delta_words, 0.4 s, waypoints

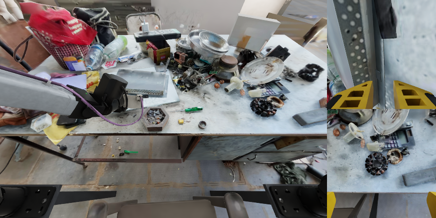R 475 129 257, -1 86 51, 100 0 1, 93. L -179 412 360, 5 63 77, -6 78 -63, 17. Camera 440, 0 82 58, 100 0 0

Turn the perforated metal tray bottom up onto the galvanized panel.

R right 0 L left 6 up 48 near 20 tipaway 2 ccw 1 open 12
